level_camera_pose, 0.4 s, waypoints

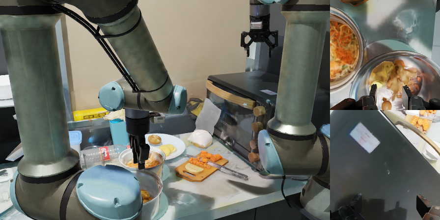R 392 204 1226, 13 98 15, -91 6 41, 82. L -86 493 851, 0 100 0, 41 0 -91, 40. Camera 645, 0 34 94, 100 0 0
R598551557513598515409506541082 L479623463500600500541500409040

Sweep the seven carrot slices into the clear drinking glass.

L504628483500600500498500400047
